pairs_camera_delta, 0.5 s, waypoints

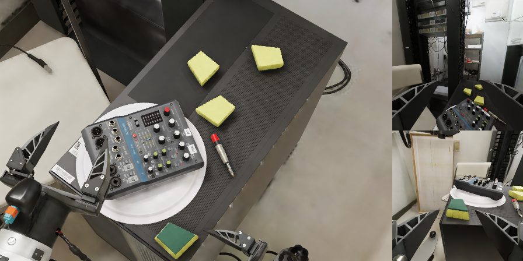R 8 220 863, -80 -40 45, 57 -75 34, 76. L -173 14 715, 33 -85 40, 94 28 -19, 79. Camera 902, 0 -43 -90

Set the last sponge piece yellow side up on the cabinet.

R: position x=-33 y=-12 z=+27 rotation rx=+0.1 ry=-0.1 rz=-0.1 grip=+1
